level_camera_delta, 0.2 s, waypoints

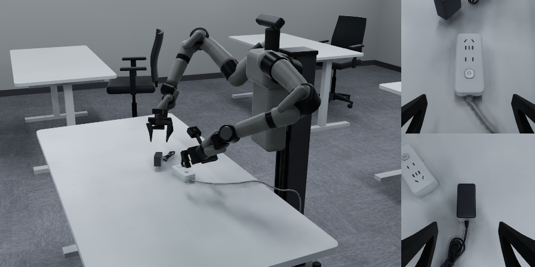R -179 717 1892, -4 70 -71, -100 1 7, 65. L -29 729 1679, -39 67 64, 85 0 53, 89. Camera 826, 0 34 94, 100 0 0

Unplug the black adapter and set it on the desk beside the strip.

done
